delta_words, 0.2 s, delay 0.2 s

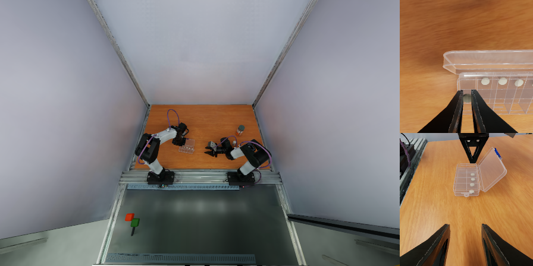R 51 907 364, -90 42 15, 17 2 98, 36. L -166 921 422, 1 100 4, 98 -1 -19, 10. Camera 967, 0 86 50, 100 0 0

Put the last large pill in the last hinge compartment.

R right 0 tipaway 0 open 1 L left 1 down 12 near 2 tipnear 2 tipleft 1 open 15
